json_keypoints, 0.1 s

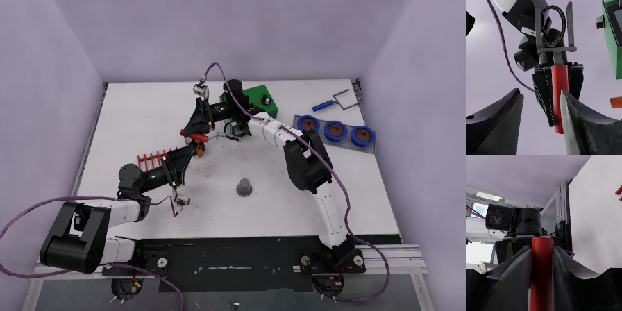R 353 144 216, -25 97 -8, 37 2 -93, 20. L 280 125 215, 36 -93 8, 37 6 -93, 42. Camera -168 3 941, 51 0 -86, -1 -100 0
{"right": {"points": [382.0, 28.4, 225.9, 345.1, 144.0, 235.0, 360.0, 144.7, 197.9]}, "left": {"points": [236.3, 236.3, 205.4, 291.1, 126.8, 186.2, 268.2, 122.9, 243.8]}}

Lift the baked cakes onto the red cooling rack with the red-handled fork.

{"right": {"points": [379.7, 26.6, 233.4, 344.6, 141.8, 234.2, 352.1, 142.5, 215.6]}, "left": {"points": [236.3, 236.3, 205.4, 291.1, 126.8, 186.1, 268.2, 122.9, 243.9]}}
